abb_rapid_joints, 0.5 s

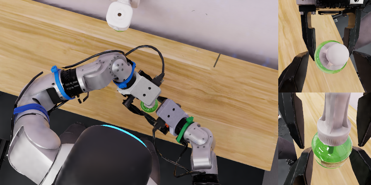R joints -10 -28 26 0 7 6 50, 218 5 122, 15 89 -43, 99 -16 -1, 46. L joints -38 31 -39 -9 5 34 -71, 219 12 147, -12 -64 -76, -99 17 1, 61. Camera 81 -33 1091, 16 8 -98, 47 -88 0
T_ROB_R: MoveAbsJ [-10.1,-28.3,26.1,-0.2,6.7,6.0,50.3], vmax, fine, tool0;
T_ROB_R: g_MoveTo 46.2;
T_ROB_L: MoveAbsJ [-37.7,31.3,-39.2,-8.9,4.6,33.9,-71.2], vmax, fine, tool0;
T_ROB_L: g_MoveTo 61.4;

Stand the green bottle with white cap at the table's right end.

T_ROB_R: g_MoveTo 2.0;
T_ROB_L: MoveAbsJ [-37.7,34.7,-36.8,-12.3,3.4,35.3,-73.9], vmax, fine, tool0;
T_ROB_L: g_MoveTo 73.2;
